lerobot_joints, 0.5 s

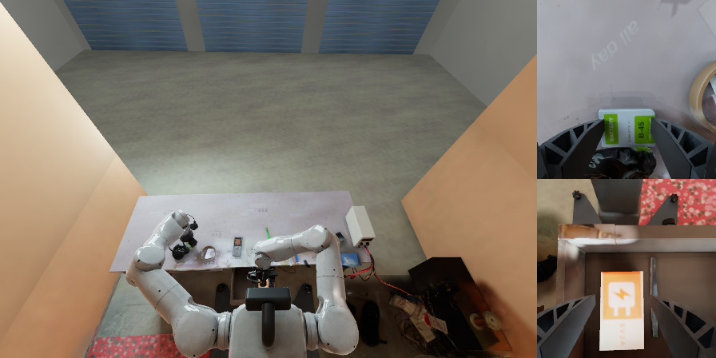R joints 1 -84 -41 -94 11 -14 51, 236 20 -6, -31 -1 -95, -2 100 0, 59. L joints -10 -38 51 -65 -65 40 -42, 439 444 30, -2 0 -100, -62 -79 1, 55. Camera -43 8 1246, 62 -1 -78, 0 -100 1
{"right_j1.pos": 0.6, "right_j2.pos": -84.4, "right_j3.pos": -41.4, "right_j4.pos": -94.1, "right_j5.pos": 10.6, "right_j6.pos": -13.9, "right_j7.pos": 51.1, "right_grip.pos": 73, "left_j1.pos": -9.8, "left_j2.pos": -37.8, "left_j3.pos": 51.3, "left_j4.pos": -64.7, "left_j5.pos": -64.5, "left_j6.pos": 40.4, "left_j7.pos": -41.5, "left_grip.pos": 69}

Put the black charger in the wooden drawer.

{"right_j1.pos": 11.1, "right_j2.pos": -78.2, "right_j3.pos": -37.5, "right_j4.pos": -102.3, "right_j5.pos": 16.5, "right_j6.pos": -15.9, "right_j7.pos": 56.7, "right_grip.pos": 100, "left_j1.pos": -27.1, "left_j2.pos": -36.3, "left_j3.pos": 57.6, "left_j4.pos": -74.9, "left_j5.pos": -64.4, "left_j6.pos": 47.9, "left_j7.pos": -44.5, "left_grip.pos": 18}
